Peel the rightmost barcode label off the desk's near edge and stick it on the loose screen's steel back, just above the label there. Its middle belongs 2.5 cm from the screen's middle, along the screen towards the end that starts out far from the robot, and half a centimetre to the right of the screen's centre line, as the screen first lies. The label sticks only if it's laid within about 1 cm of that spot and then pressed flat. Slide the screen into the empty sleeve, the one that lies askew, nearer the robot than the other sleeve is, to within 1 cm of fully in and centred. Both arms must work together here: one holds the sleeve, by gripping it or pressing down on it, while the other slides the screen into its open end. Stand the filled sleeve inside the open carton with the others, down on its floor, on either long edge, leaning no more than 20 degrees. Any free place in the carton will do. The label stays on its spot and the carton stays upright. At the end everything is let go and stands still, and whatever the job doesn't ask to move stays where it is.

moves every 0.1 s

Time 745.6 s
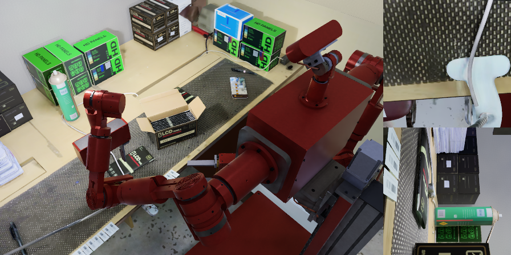C547 R496731415400500501500400500094e640729428 L432713406498600503574500567094e436689364

hold
hold
hold
hold
R497504501500500500492
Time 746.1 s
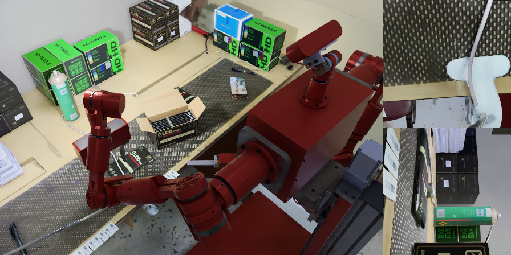C547 R495732415400500501500400500092e639729428 L432713406498600503574500567094e436689364

R495508502500501500492
R494509503500501500489
R494508502500500500491
R493508503500500500489
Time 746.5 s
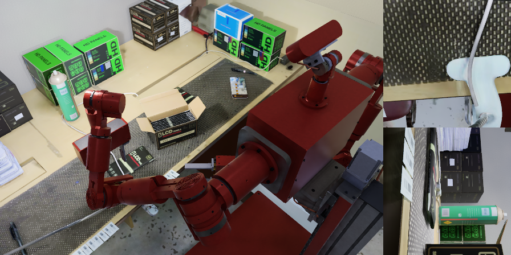C547 R493736416400500502500400500079e636729429 L432713406498600503574500567094e436689364

R493508503500501500491
R494508503500501500488
R494509502500500500490
R494509503500500500488
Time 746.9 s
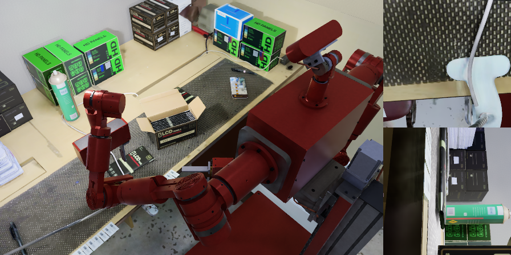C547 R490740418400500503500400500063e633728430 L432713406498600503574500567094e436689364

R493508503500501500491
R493507503500501500487
R494506503500500500489
R494504504501500500486
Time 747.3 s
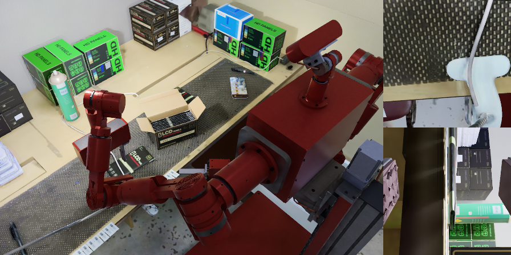C547 R488743419400501504499400500047e630728431 L432713406498600503574500567094e436689364

R494503505501500500489
R494502504500500500487
R494501504500500500490
R496500503500500501465
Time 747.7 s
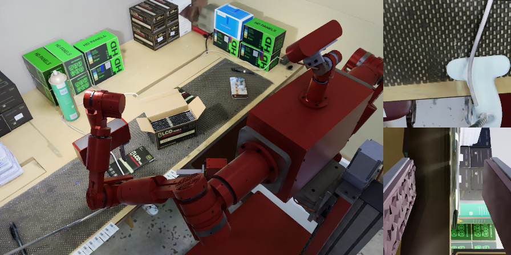C547 R485744421400500504500400500025e627728433 L432713406498600503574500567094e436689364

R499500501500500501468
R500500500500500500484
hold
hold
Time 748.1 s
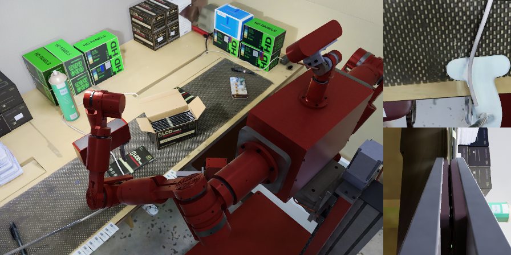C547 R485743421400499504501400500000e627728433 L432713406498600503574500567094e436689364

hold
R500496500
R500492500
R500491500
R500490500
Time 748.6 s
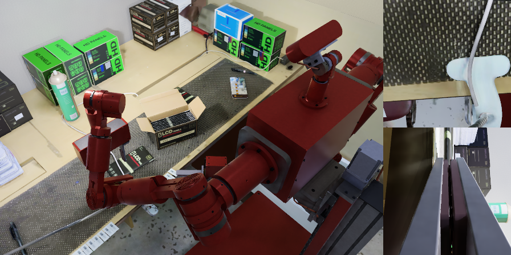C547 R485741421400500504500400500000e627728433 L432713406498600503574500567094e436689364

R500490500
R501490500499500499500
R502490503494501493500
R504489505490502488500
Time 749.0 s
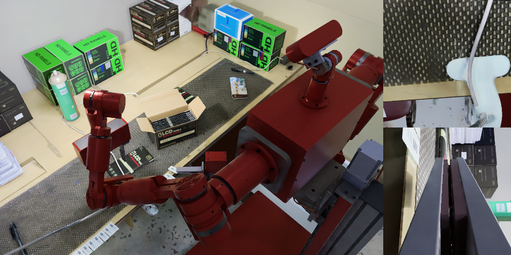C547 R485737422400508504493400505000e629727429 L432713406498600503574500567094e436689364

R505489504489502487500
R504489504489502488500
R504489506491502487500
R504487507492502487500
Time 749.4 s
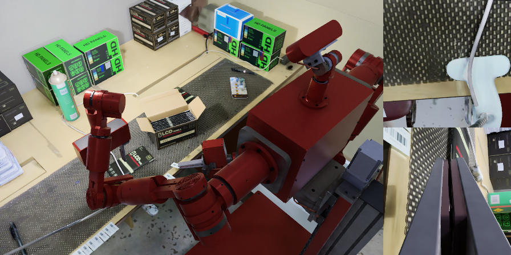C547 R487732423404528504474406523000e626726429 L432713406498600503574500567094e436689364

R504488505490502488500
R504488505490502488500
R504489506490502487500
R504487506491501488500
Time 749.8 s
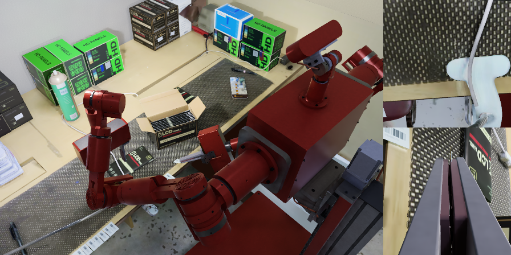C547 R489728426412547501457418539000e611726447 L432713406498600503574500567094e436689364

R502491504495500494500
R502491504495501493500e468484539
R504490504491502489500e454470554
R503486506491501488500
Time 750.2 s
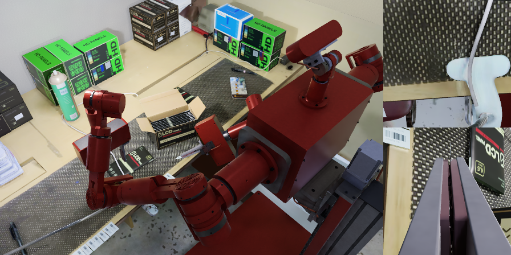C547 R491723427419558496448430549000e595718466 L432713406498600503574500567094e436689364

R503486506491501488500
R501490504495500494500
R500497500
hold
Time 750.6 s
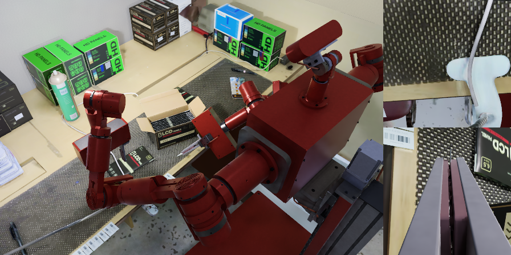C547 R491720428424564492443438554000e587709475 L432713406498600503574500567094e436689364

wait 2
R497481527498507504500e501498511
R496437587494522514500e504493535
R506403630491532522500e509488552
R514417608493526520500e509489542
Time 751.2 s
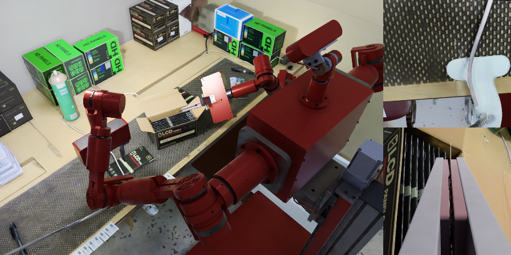C547 R492693465413547513477436573000e589706488 L432713406498600503574500567094e436689364

R509466548498511509500e505495519
R502494509
hold
hold
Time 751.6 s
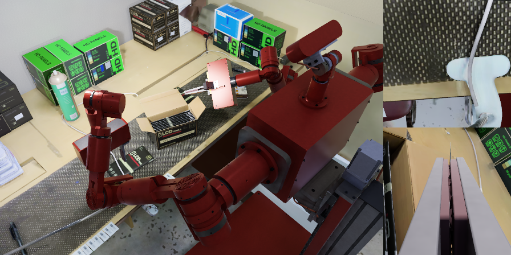C547 R494688472411542518484435575000e590705493 L432713406498600503574500567094e436689364

hold
R499502506499502499500e499499500
R498507524496509498500e498499499
R498513548492519496500e498498499
R501520568490527494500e497497499
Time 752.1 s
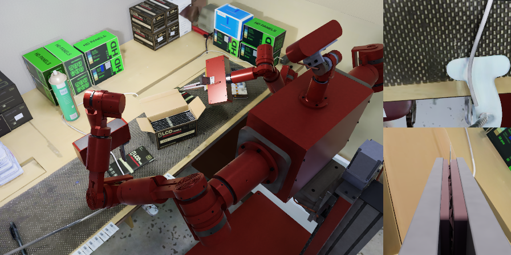C547 R493692487418549531497442582000e589704493 L432713406498600503574500567094e436689364

R509528582489534494500e497497499
R522535588488539493500e497497499
R536540590488543492500e496496498
R550542585489545492500e496496498
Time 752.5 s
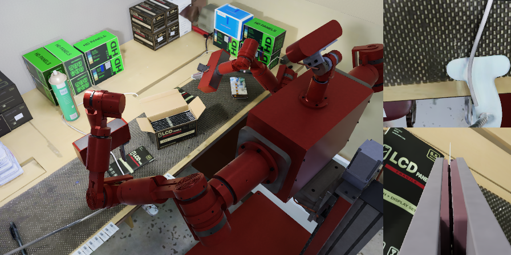C547 R502706520448562558536454581000e588703492 L432713406498600503574500567094e436689364

R562542574491545491500e497496499
R570539559495544490500e496495499
R573533544498542490500e496496499
R570526531500538490500e496496499
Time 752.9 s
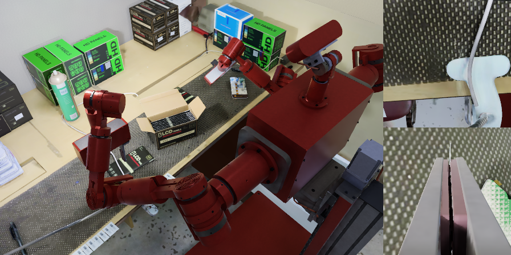C547 R535724549508571569577451541000e586701492 L432713406498600503574500567094e436689364

R561517519501531491500e497496499
R550511511502525492500e498497499
R537506506503518494500e498498499
R522503502502510496500e499499499
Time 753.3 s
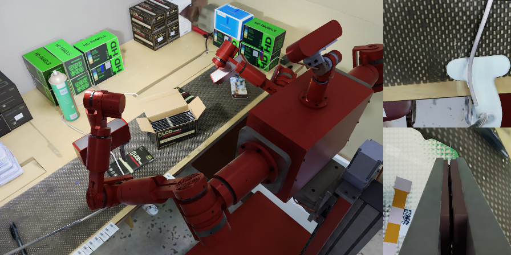C547 R554728553538567564580442513000e585700491 L432713406498600503574500567094e436689364

R508501500501504498500e500500500
hold
hold
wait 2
R501505500 L502502504502505500500
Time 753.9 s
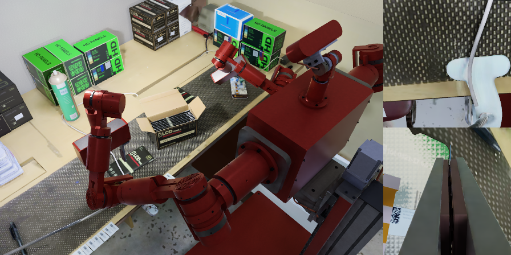C547 R556729553541566563580441510000e585700491 L432713407498600504575499566094e436689363

R501510499500501500500 L504504508504510500500
R502512498 L505506509504511500500e492497485
R502511498500501500500 L505506509505511500500e491495482
R501509499 L505505509505511499500
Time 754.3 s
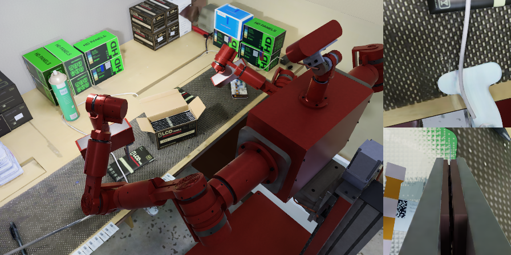C547 R556733553542566562580441509000e586702490 L434715411499599511585495553094e434689359

R500507500 L505505509504511499500
R500506500 L505505510504510500500
R500506500 L505506510505511500500
R500503500500501500514 L505505509505511500500e499503492
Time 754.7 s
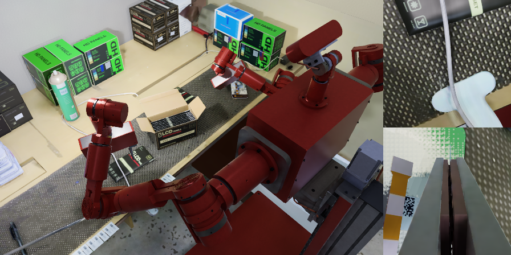C547 R556735553542566562580441509000e587702490 L436717415502599517592492539094e435690357

R500501500500501500514 L505505509504510500500
R500500500500500500506e502500506 L505506509504511499500
Re503500506 L505506509505511499500
R497500500 L505505509505511500500
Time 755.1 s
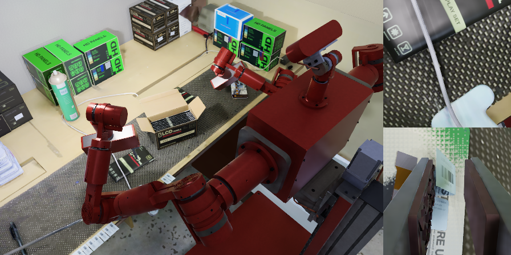C547 R556736552542566562580441509014e586702491 L439720419506597524597489520094e435692354

R492500497 L505505509504511500500
R490500496 L505505509504511500500
R490500496 L505505509505511500500
R491500497 L505506509505511499500
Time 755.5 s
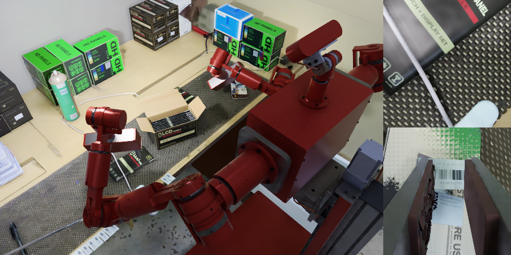C547 R552736551542566562580441508014e584699490 L441722424510595529599489502094e436694353

R491499497 L505506509504511499500
R497499500497502507500 L505506509504510500500
R503499504494504514500 L505505510504510500500
R507499506493506515500 L506505510504511499500
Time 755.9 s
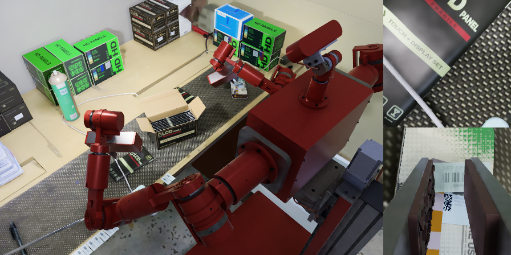C547 R551735552535574557588453508014e585699492 L443724428516593533598489485094e436696352

R506499506493505515500 L506505509505511499500
R506500506493505515500 L505505509505511500500
R506500505493505516500 L505505509505511500500
R506499504493505516500 L505505509505511500500
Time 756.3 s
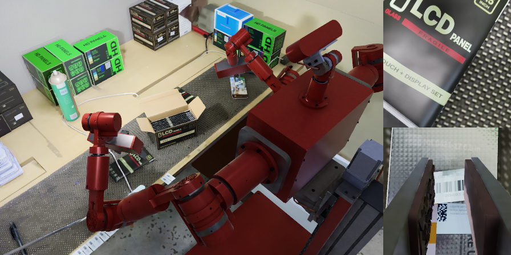C547 R554735554520587546597475504014e591703496 L445727432522590536594490467094e437698352

R506499504492505515500 L505506509504511499500
R504500505493504515500 L506505509504511499500
R504500505493504515500 L506505509505510500500
R503505502495503510500e513507508 L505504508504509500500
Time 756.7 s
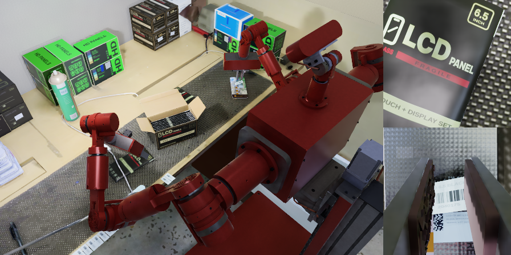C547 R556735556505593536600496499014e595705499 L447729435528588538588492453094e438698352

R500509500498501505500 L504504507503508500500
R499510499 L503503506503507500500
R499510499 L503503505502506499500
R498507499 L503503505502505499500
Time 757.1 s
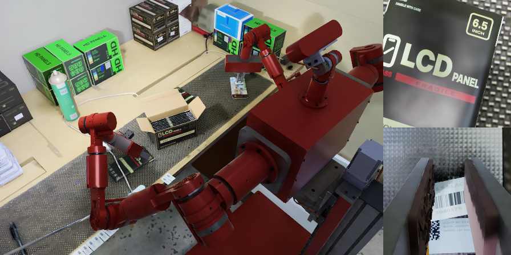C547 R557740557501594534600500497014e599708499 L449731438533586538582494443094e439699354

R498505498 L503502505503506500500
R498504498 L503502505502506500500
R498504499 L503502505502505500500
R498502499 L502502504502505500500
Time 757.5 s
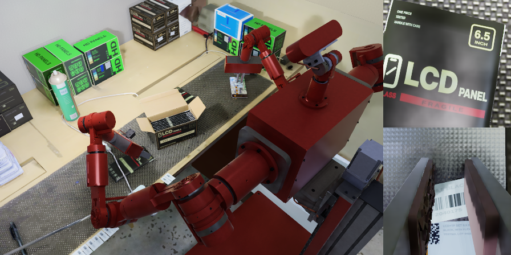C547 R557741557500594535600500498014e599709499 L450731440536585538578496437094e439699355

R498500498 L502502503502504500500
R498496498 L502502503502503500500
R498493498 L501502503501503500500
R498496497
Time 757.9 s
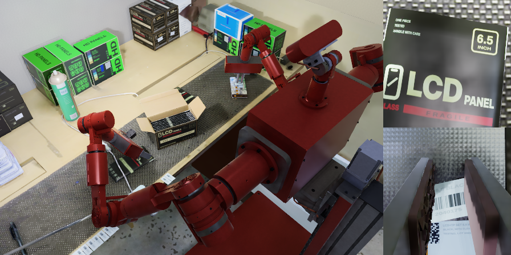C547 R557741557501594534600500497014e599709499 L450732441538584538574497433094e439699356

R498495498500499500523 L501501501501502500500
R498493498500499500523 L502501502
R498493499500499500509 L502501502501502500500
R498493499500499500529
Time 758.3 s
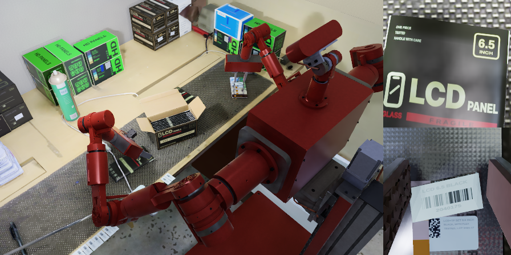C547 R557739557501594534600500497045e598708500 L451733442539584538572498431094e439699356

R498493498500499500529 L500500501500502499500
R498494498500499500513 L500500501
R498495499 L501500501
R498496499
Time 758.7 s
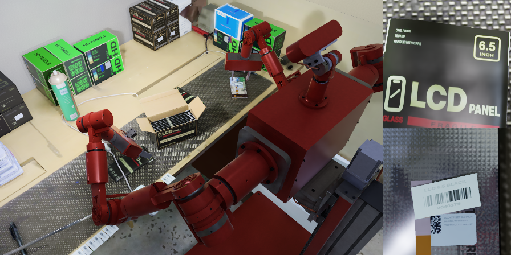C547 R557737557501594534600500497066e598707500 L451733442541583538571498430094e439699357

R498496498500499500528 L500500500501501500500
R499496498500499500528 L500500500
R498496499500499500513 L500501501
R498496499
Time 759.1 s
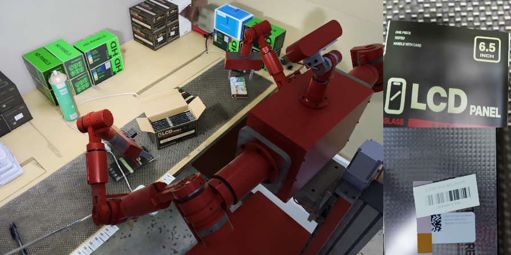C547 R557736557501594534600500497094e597706501 L451733443541583538570498429094e439699357

R498497498
R498497498 L501500501501501500500
R498496499
R498497499
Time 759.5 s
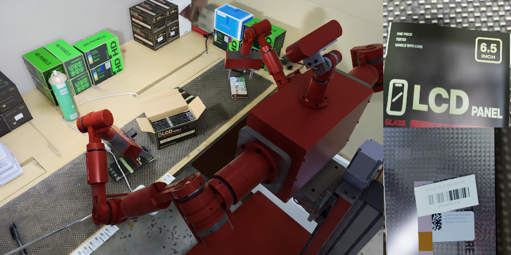C547 R557735557501594534600500497094e597706501 L451733443541583538570499428094e439699357

R499498499 L500501501500502500500
R499499498 L501501501
R498499498 L502501502501502500500
R498499498 L501501502501503500500
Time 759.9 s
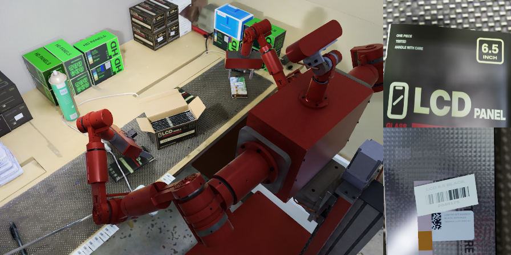C547 R557735556501594534600500497094e597706501 L452733443542583538568499427094e440699357

R498499499 L501501502
L501501501501502500500
L501501501
L501501502501502500500
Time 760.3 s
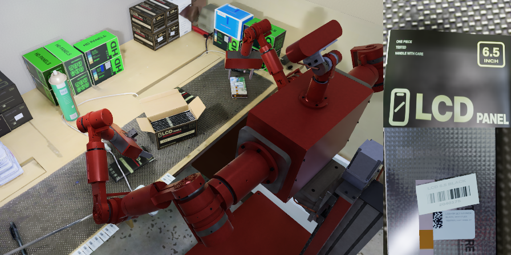C547 R556735556501594534600500498094e597706501 L452733444542582538567500426094e440699358

hold
hold
hold
hold
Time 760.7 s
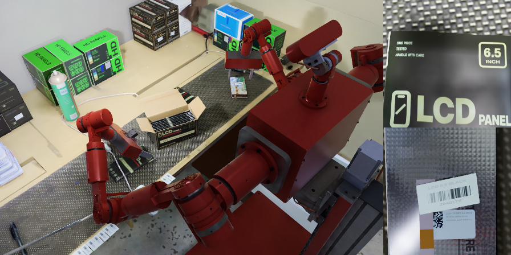C547 R556735556501594534600500498094e597706501 L452734444543582538566500425094e440699358

hold
hold
hold
R500501494 L501502500
R499502489 L502504500500501500500
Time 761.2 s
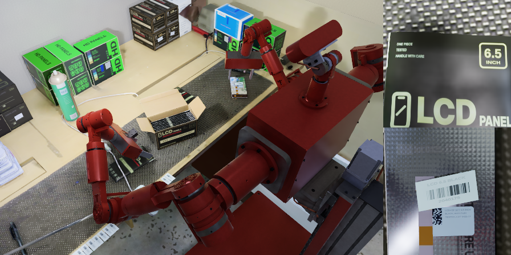C547 R556735555501594534600500498094e597706501 L452734444543582538565500424094e440699358

R499503488 L503505501
R499504488 L503505501
R499504488 L503505501500501500500
R499503487 L502505501
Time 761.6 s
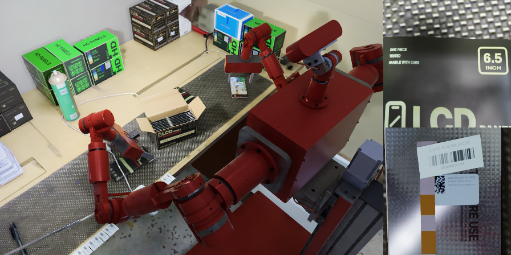C547 R556736550501594534600500498094e597708497 L453736445544582537564500424094e441700358

R498503487 L502505501
R498504488 L502505501500501500500
R499503488 L502505501
R499503488 L501504500
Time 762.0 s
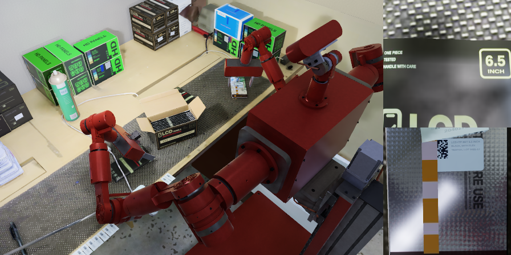C547 R555737545501594534600500498094e597710494 L454738445544582537564500423094e441700359

R499503488 L501503500
R499504488e505505499 L501503501
R499505490e506505501 L500504501
R500505492 L500504500
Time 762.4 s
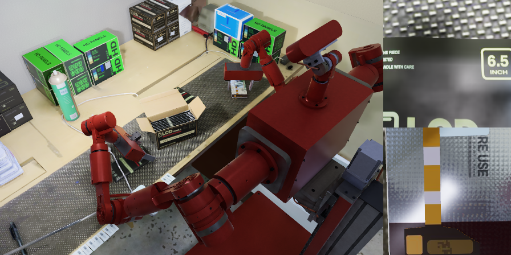C547 R555739540501594534600500498094e598712493 L454739445544582537564500423094e442701359

R500505493 L501503500
R499506494 L501503501
R499506495 L500503501
R500506496 L500503501
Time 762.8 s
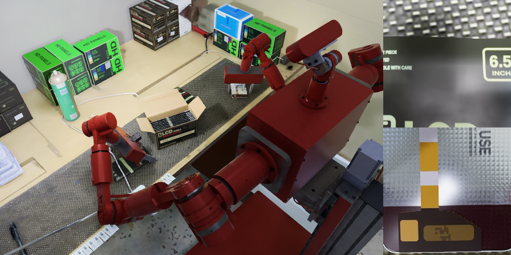C547 R555742538501594534600500498094e599714491 L455740445544582537564500423094e442702359

R500505497e506504503 L501503501
R500505496e506504504 L501503500
R501504498500499500460 L500502500500500500460
R500501500500499500460 L500501500500500500460
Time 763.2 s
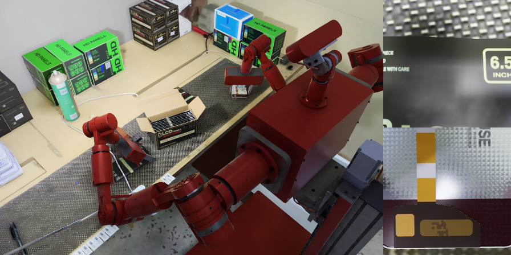C547 R555742537501594535600500499076e600715492 L455741446544582537564500423085e442702359

R500500500500500500460 L500500500500500500460
R498500498500500500460 L500500500500500500460
R499498499500500500460 L500500500500500500460
R499500499500500500460
